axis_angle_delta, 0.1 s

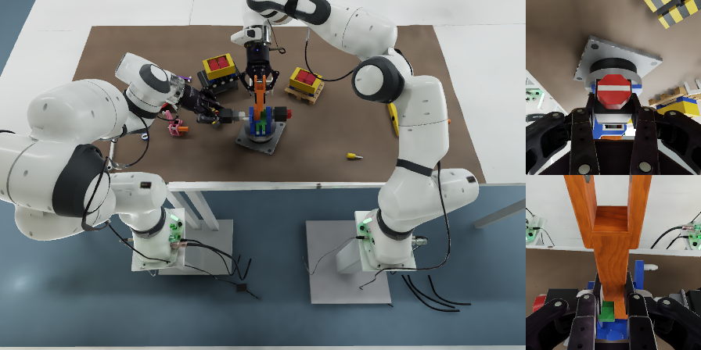R 342 35 199, -86 -6 -50, -7 100 0, 23. L 331 168 133, 3 -71 -70, 100 4 0, 39. Camera -294 6 982, 42 2 -91, 1 -100 -2

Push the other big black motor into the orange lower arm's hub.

right position: 0.4 0.4 -0.4; rotation: -0.70 0.05 -0.71 1.0; gripper: 0.0
left position: 0.0 0.0 0.0; rotation: 0.25 -0.95 0.19 0.1; gripper: 0.0
